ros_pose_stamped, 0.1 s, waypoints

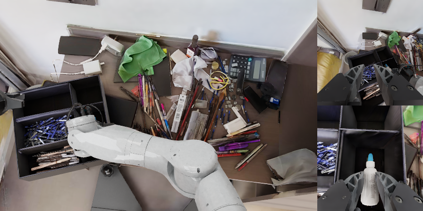R 348 234 64, 30 12 -95, 35 -93 0, 26. L 368 422 294, 52 -9 -85, 0 -99 11, 23. Camera 104 -18 1148, 32 4 -95, 13 -99 0
right_pose: {position: {x: 0.3484, y: 0.2342, z: 0.0638}, orientation: {x: -0.971, y: -0.178, z: -0.160, w: 0.031}}
right_gripper: {position: 0.0259}
left_pose: {position: {x: 0.3676, y: 0.4218, z: 0.2941}, orientation: {x: 0.962, y: 0.014, z: 0.269, w: 0.051}}
left_gripper: {position: 0.0230}

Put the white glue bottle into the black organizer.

right_pose: {position: {x: 0.3478, y: 0.2339, z: 0.0632}, orientation: {x: -0.970, y: -0.181, z: -0.162, w: 0.036}}
right_gripper: {position: 0.0000}
left_pose: {position: {x: 0.3676, y: 0.4217, z: 0.2939}, orientation: {x: 0.961, y: 0.012, z: 0.270, w: 0.053}}
left_gripper: {position: 0.0234}
